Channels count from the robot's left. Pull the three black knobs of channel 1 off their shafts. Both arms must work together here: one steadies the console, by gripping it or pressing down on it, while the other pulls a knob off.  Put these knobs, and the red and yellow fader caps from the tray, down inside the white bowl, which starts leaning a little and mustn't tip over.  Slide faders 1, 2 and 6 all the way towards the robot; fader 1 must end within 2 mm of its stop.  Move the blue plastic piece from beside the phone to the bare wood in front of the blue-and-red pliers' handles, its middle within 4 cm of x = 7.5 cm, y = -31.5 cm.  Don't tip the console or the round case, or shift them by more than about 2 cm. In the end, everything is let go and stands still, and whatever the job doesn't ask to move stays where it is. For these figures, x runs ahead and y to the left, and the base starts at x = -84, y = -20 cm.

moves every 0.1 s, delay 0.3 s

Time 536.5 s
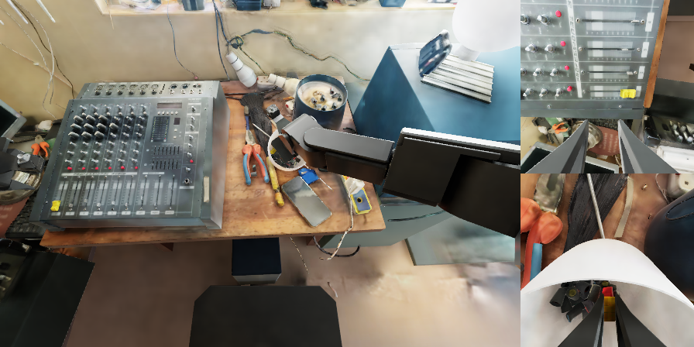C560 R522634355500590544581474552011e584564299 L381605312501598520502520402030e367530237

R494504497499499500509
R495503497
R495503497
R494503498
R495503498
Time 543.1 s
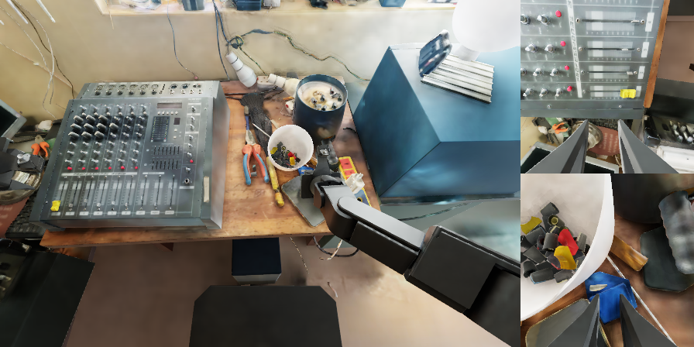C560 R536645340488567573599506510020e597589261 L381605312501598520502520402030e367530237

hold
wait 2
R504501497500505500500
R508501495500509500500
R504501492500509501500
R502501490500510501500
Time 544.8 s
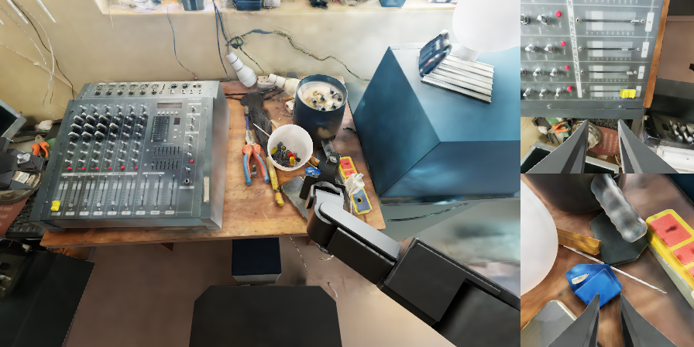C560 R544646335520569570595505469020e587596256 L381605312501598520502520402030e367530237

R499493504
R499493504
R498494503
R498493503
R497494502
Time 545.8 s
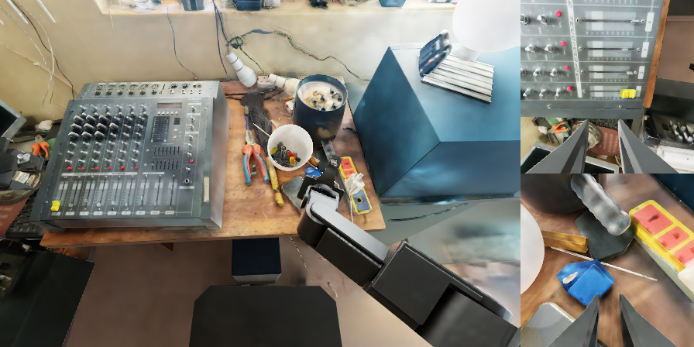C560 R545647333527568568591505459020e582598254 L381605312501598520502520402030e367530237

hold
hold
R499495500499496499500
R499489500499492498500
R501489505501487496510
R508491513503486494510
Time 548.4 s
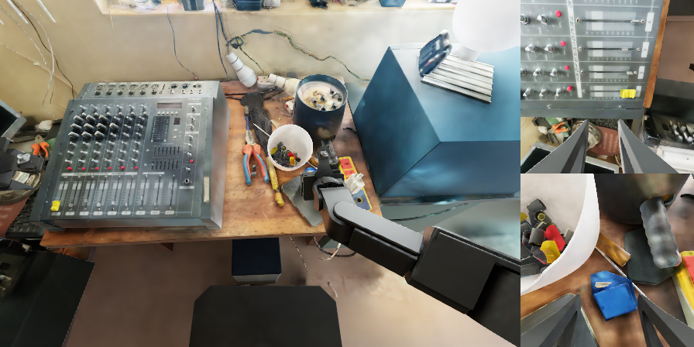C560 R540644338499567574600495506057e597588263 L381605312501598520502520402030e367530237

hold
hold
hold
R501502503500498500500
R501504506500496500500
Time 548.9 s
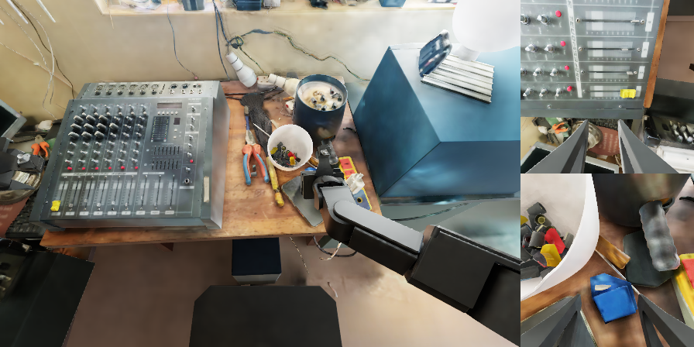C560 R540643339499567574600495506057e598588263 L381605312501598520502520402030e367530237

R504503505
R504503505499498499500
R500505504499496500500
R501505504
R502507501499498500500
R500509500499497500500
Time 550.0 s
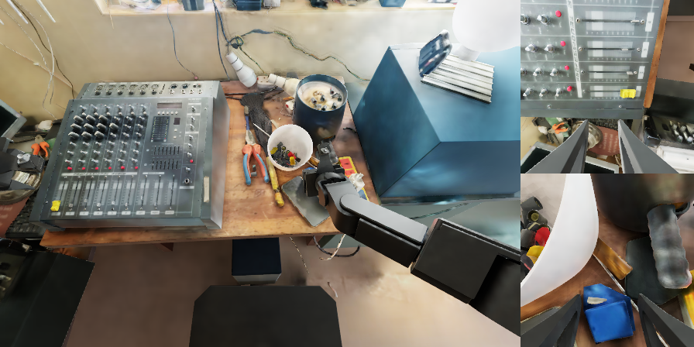C560 R541646343493567574599494515057e599586265 L381605312501598520502520402030e367530237

R497502498
R497501498
R498501499
R498501499
R498500499
R498500499
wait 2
R498500500
R497500500
R497500500500499500495
R498500500500499500495
R499500500500500500492
R499500500500500501492
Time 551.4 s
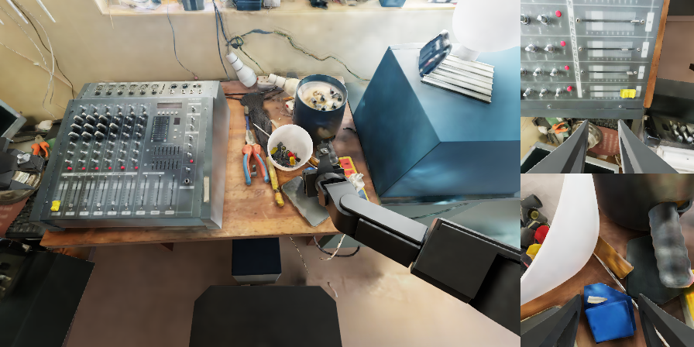C560 R541647343492567574599494516056e599586265 L381605312501598520502520402030e367530237

R498500500500500501492
R500500500500500500492
R500499500500500500492
R500500500501500500495
R499500500501500500495
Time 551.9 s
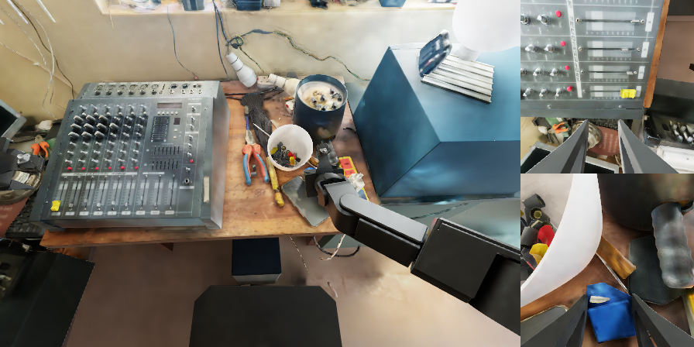C560 R541647343491567574599495516043e599586265 L381605312501598520502520402030e367530237

R501499499500502500506
R500497498499503500500
R498496498500503500500
R496495498501502501500
R493491494501503501500
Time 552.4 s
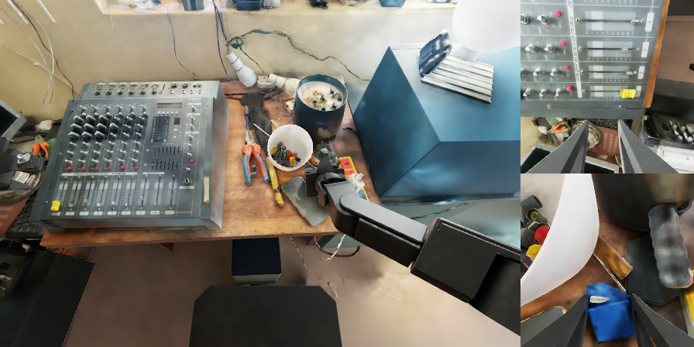C560 R542647343493567574599494515043e599586265 L381605312501598520502520402030e367530237

R492488491501504502500
R486489486500502503500
R485490483500502502500
R484491485
R482494485
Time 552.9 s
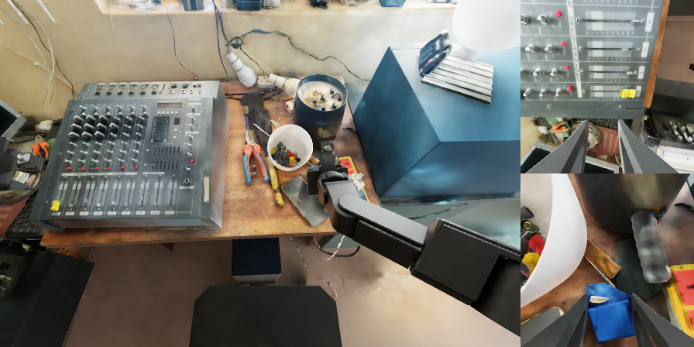C560 R543643341500567574599493507043e599586265 L381605312501598520502520402030e367530237

R485497486
R487499487
R489499489
R489499488
R488498488
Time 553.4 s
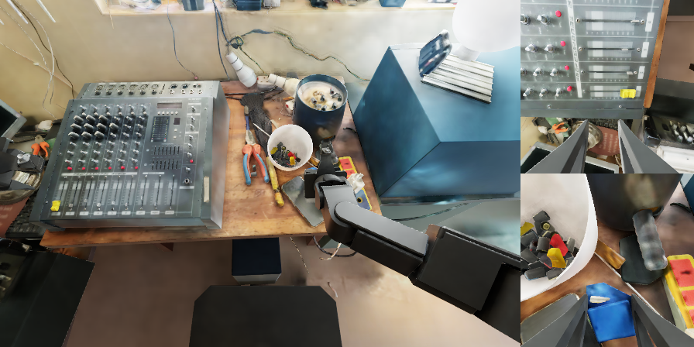C560 R540639337501566575600493505043e599587263 L381605312501598520502520402030e367530237

R489499490
R491501492
R493501494
R493502494
R493502494
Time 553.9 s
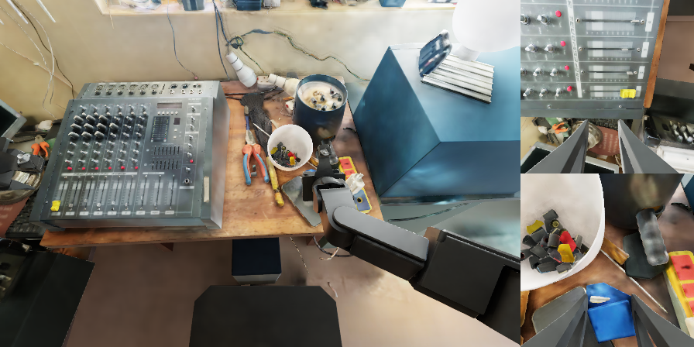C560 R539637335501566575600494505043e598588263 L381605312501598520502520402030e367530237

R493502494
R494502495
R496500498
hold
hold
hold
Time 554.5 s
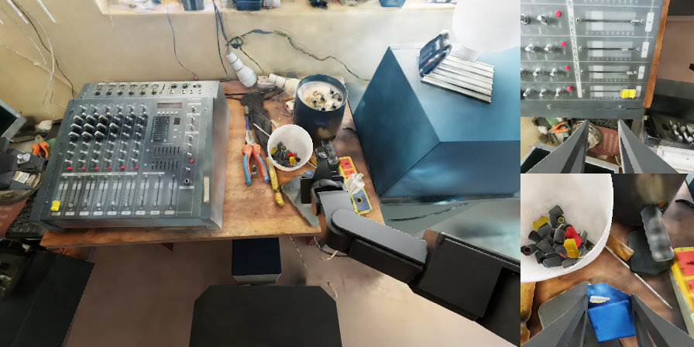C560 R537638333500567575600494506043e597588263 L381605312501598520502520402030e367530237

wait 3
R487500493500499500500
R473499486500497500500
R465499483499496501500
R466499483499496501500
R468501484499496500500
R467501484499496500500
R465501486500496501500
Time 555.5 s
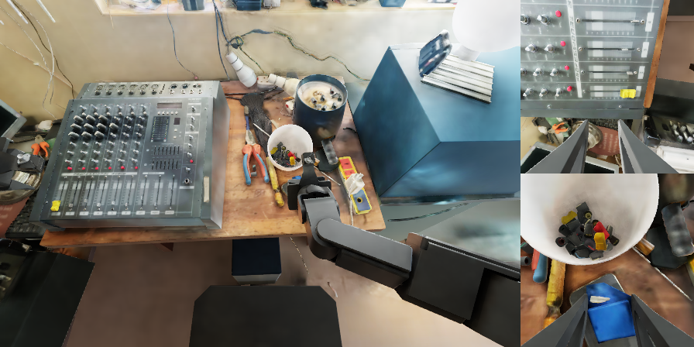C560 R527637329497566575599494509043e592591264 L381605312501598520502520402030e367530237

R466502487500497500500e475510498
R468504487499497499500
R468510484498497499500
R470508487499497499500
R472508488499497499500
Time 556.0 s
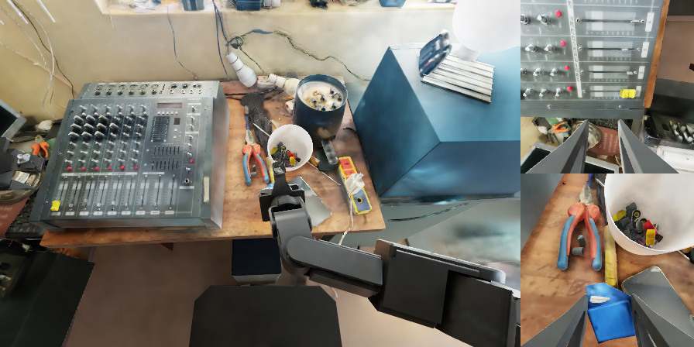C560 R509635322491566575599495516043e581594265 L381605312501598520502520402030e367530237

R483507493
R489512494
R492515495499500498500
R492514495
R498515497
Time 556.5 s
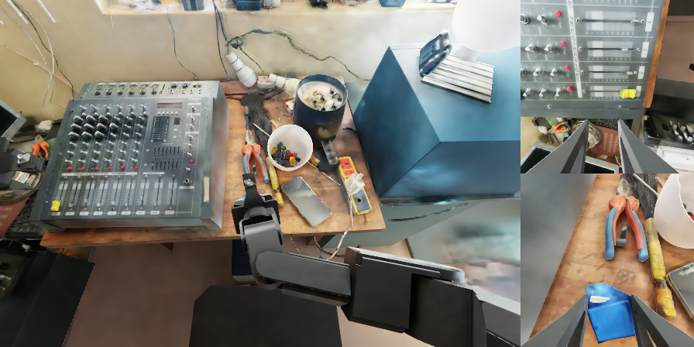C560 R495636316487566574598496521043e569597264 L381605312501598520502520402030e367530237

R502516500
R505518499
R506515501
R505511502
R505511502
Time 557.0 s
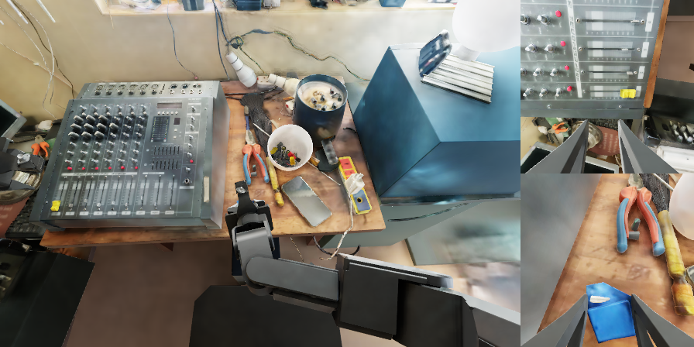C560 R491641314486565574597495522043e565599262 L381605312501598520502520402030e367530237

R504511502
R505512502
R505510501498501499516
R506507502498501499516
R505505502499501499510
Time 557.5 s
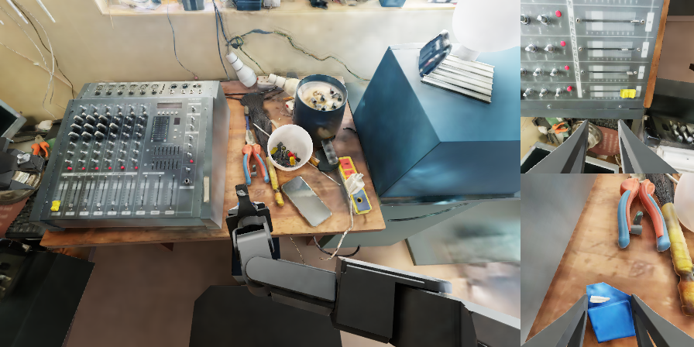C560 R491645314486565574597495522043e565600261 L381605312501598520502520402030e367530237

R506505502e501502495
R506505502
R507506502
R504504502
R502502502
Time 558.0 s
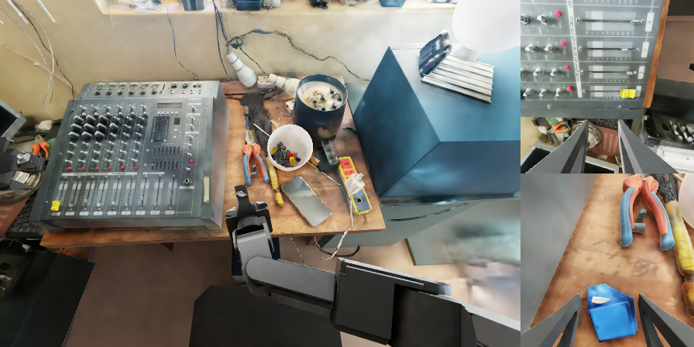C560 R491646314486566574597495523057e565600260 L381605312501598520502520402030e367530237

hold
hold
hold
hold
hold
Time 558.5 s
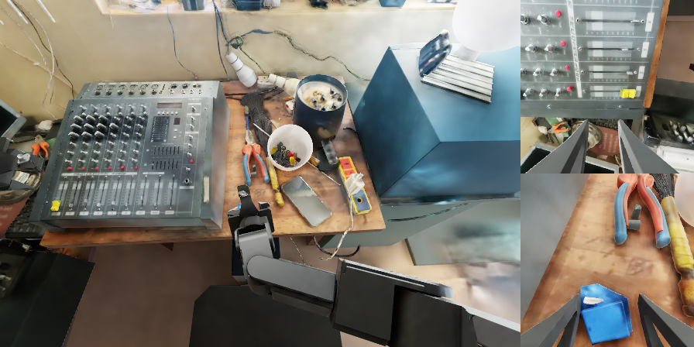C560 R493647315488566574597494521057e565600259 L381605312501598520502520402030e367530237

R499491497
R499481495
R505474498502501501495
R514475502503503501495
R530479511504506499492
R538483512503507497492
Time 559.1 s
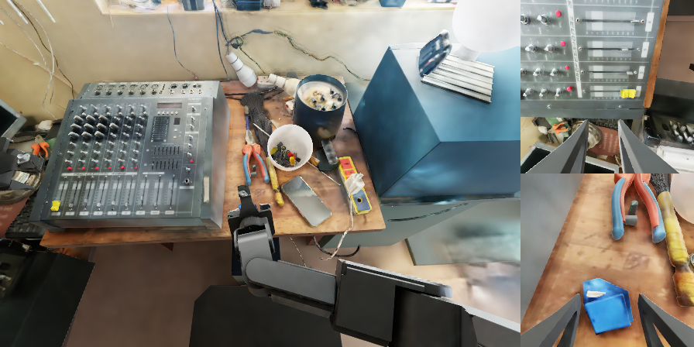C560 R493644312490569572598494519056e565600259 L381605312501598520502520402030e367530237

R539488515503509497492
R537491518503511498492e515500494
R539496519502513497492e510503489
R542504515501515497492
R541507512501514496492
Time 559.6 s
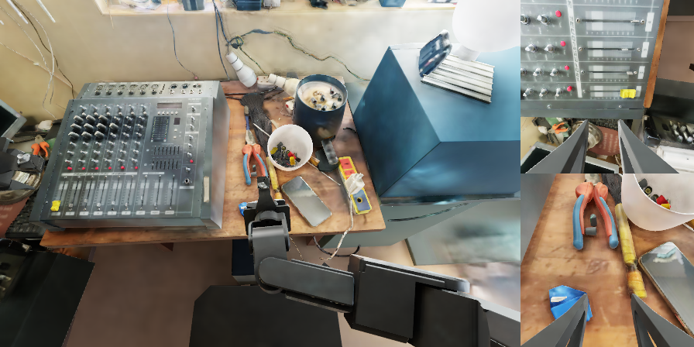C560 R506637315501567574600492505041e571599261 L381605312501598520502520402030e367530237

R542506515501514496492
R543505517501514496492e504503489
R543506517500515496492e502504487
R542510513499515497492
R532508514500512498492
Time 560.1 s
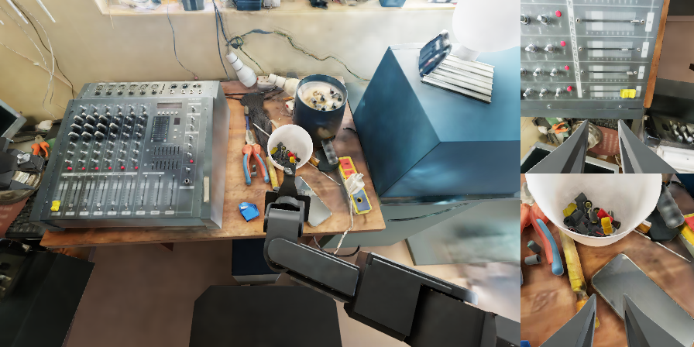C560 R523637324521565573598490481025e573599258 L381605312501598520502520402030e367530237

R532506517500512498493
R530506519501510498495e494503496
R526504523502507499495e493503496
R516502512501505500495
R514508507499503499500
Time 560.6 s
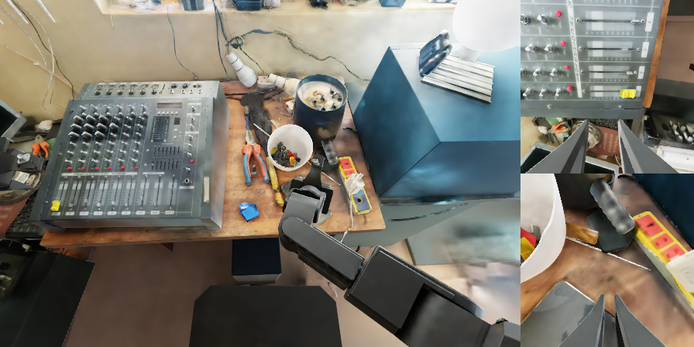C560 R542642330539565565591485460009e574600254 L381605312501598520502520402030e367530237

R514507510
R515504511500503499500
R512501512
R510498514
R508496514
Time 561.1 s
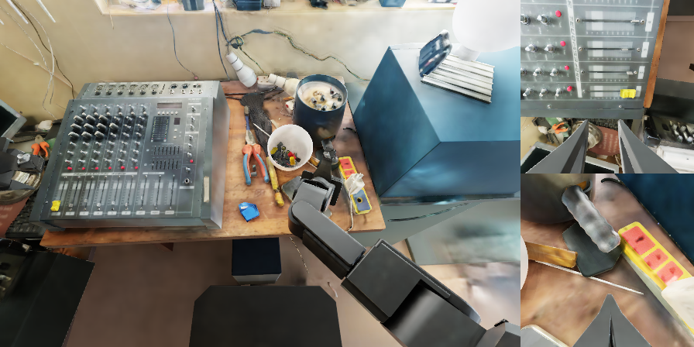C560 R550645336544564563588484454000e572601254 L381605312501598520502520402030e367530237

R507496512
R508496512
R509496512
R509495513e500499505
R509495512e500499504
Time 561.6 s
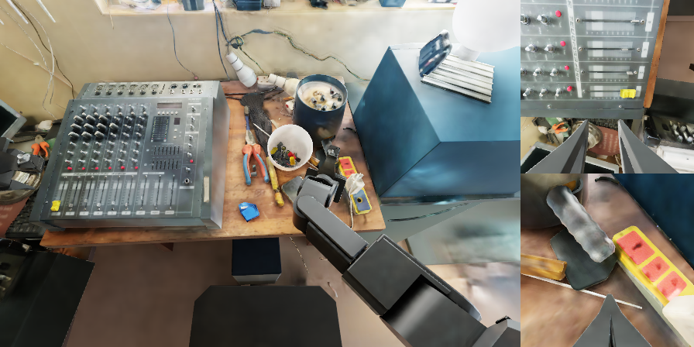C560 R553647339545564562587484453000e573600255 L381605312501598520502520402030e367530237

R507495509
R501495507
R500493507
R500493507
R500493507
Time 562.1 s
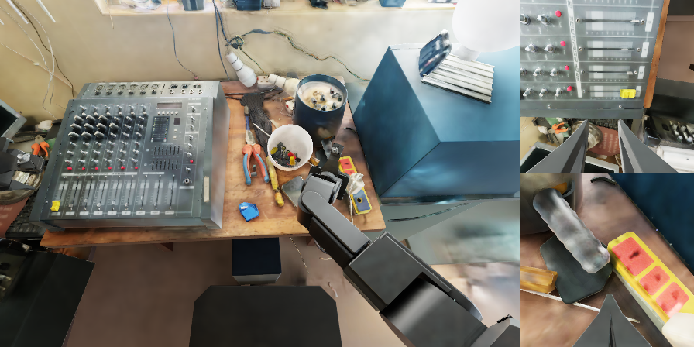C560 R556648341545565561587484453000e573600255 L381605312501598520502520402030e367530237

R500493507
R500494506
R500496504
R500498502
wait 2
R500503501
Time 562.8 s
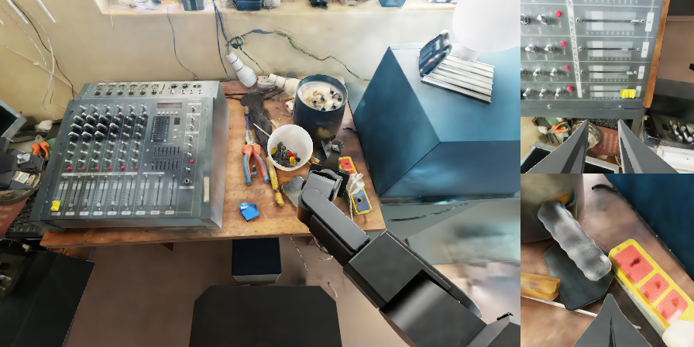C560 R556646342545564562587484453000e573600256 L381605312501598520502520402030e367530237

R500506501
R498508496
R496508493498498501500
R494506491498496501500
R495506488498496501500
R497507488498497500500
R501508487497497499500
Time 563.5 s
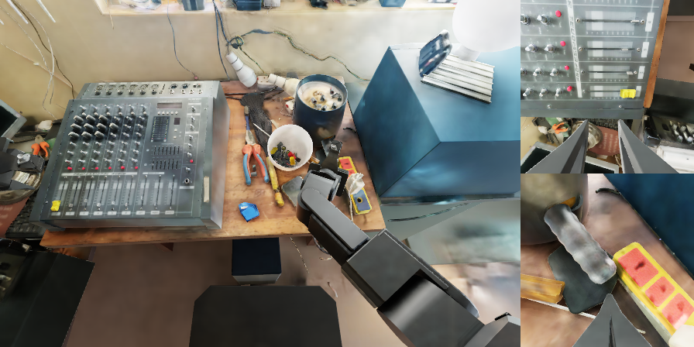C560 R555646343545562564588485454000e572600256 L381605312501598520502520402030e367530237

R501506488497496499500
R503505489499497499500
R503506488499497499500
R501507487498496499500
R503506489498497498500
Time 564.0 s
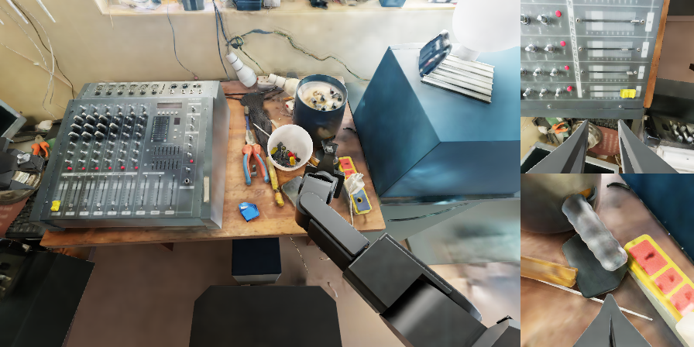C560 R551646341540564565590486459000e573601254 L381605312501598520502520402030e367530237

R505506491
R505506492
R506506492
R506506493
R505505494
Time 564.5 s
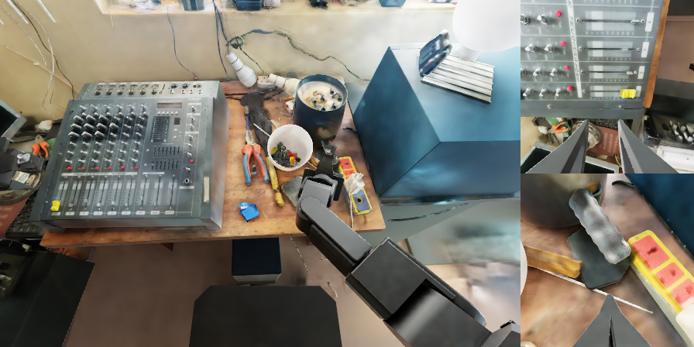C560 R550646340538564567591486462000e574601253 L381605312501598520502520402030e367530237

R502502497
hold
hold
hold
hold
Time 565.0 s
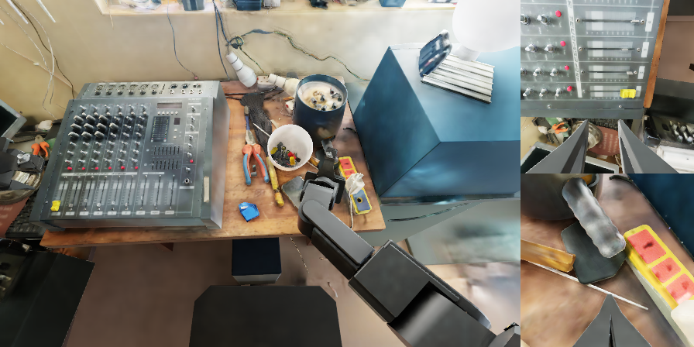C560 R551648338538564566591484462000e575601252 L381605312501598520502520402030e367530237

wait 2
R504498504500503501500
R507495508500506501500
R509496513501508502500
R509495520502508502500
R502500515501506503500
R495503510500504503500
R493507503499502502500
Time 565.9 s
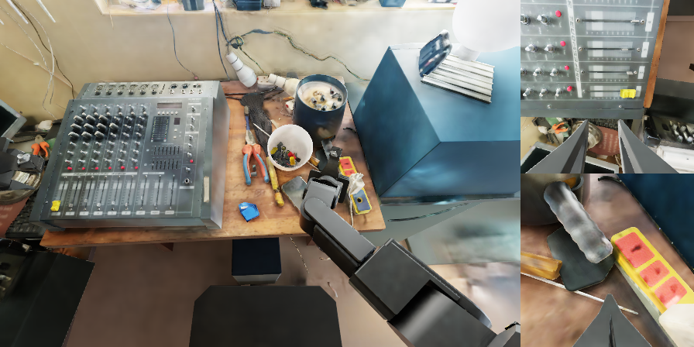C560 R555647339543564564589484457000e575601253 L381605312501598520502520402030e367530237

R493505503
R491503500499499503500
R489503497499497503500
R488502496499496503500
R490503492498497502500
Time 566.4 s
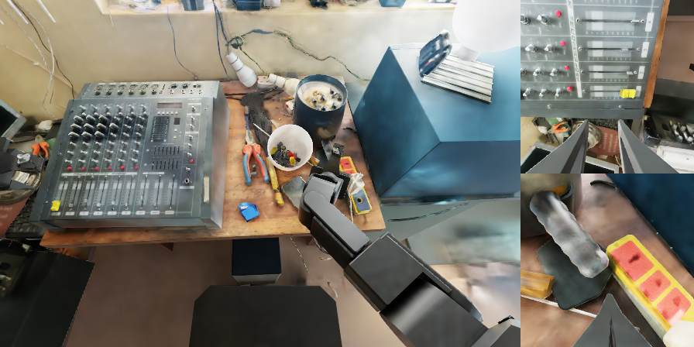C560 R557648342545563563587484454000e573600254 L381605312501598520502520402030e367530237

R494503494
R496504494499498501500
R496504492499497501500
R496504492499497500500
R497504493
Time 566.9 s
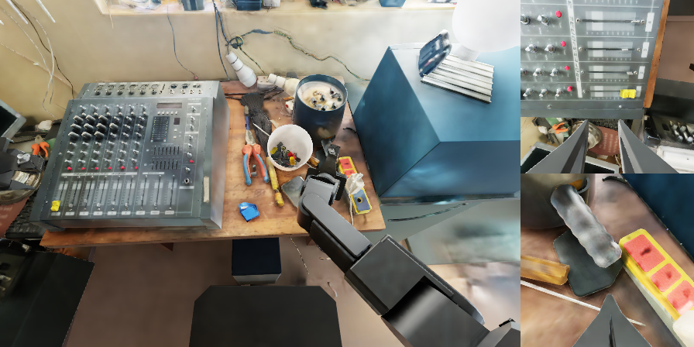C560 R553648341540565565590486458000e574601253 L381605312501598520502520402030e367530237

R497503495498498500500
R498504495
R499504496
R500504497
R500505497
